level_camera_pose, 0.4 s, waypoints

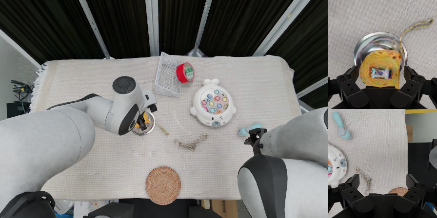R 261 570 53, 0 100 -4, -9 -4 -100, 85. L -119 791 253, 1 100 -1, 42 -1 -91, 81. Camera 859, -1 93 36, 100 1 0
R565642263500600496491496400085 L470698313501600499542499409081

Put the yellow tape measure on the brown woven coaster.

L471698314500600500542499409026
